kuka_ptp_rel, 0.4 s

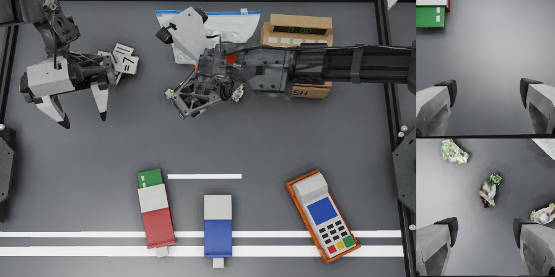R joints -16 26 1 -10 55 44, 151 -4 87, 18 15 -97, 60 -80 -1, 50. L joints 43 2 35 -32 75 135, 87 215 119, -57 -13 -81, -22 98 0, 59. Camera -158 -16 826, 28 1 -96, 0 -100 -1

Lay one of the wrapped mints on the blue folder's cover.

R: PTP_REL {A1 -0.09, A2 1.37, A3 0.72, A4 -0.35, A5 -2.07, A6 0.47}
L: PTP_REL {A1 2.85, A2 -1.16, A3 -0.18, A4 1.63, A5 2.74, A6 1.25}
L: GRIP(59.6)
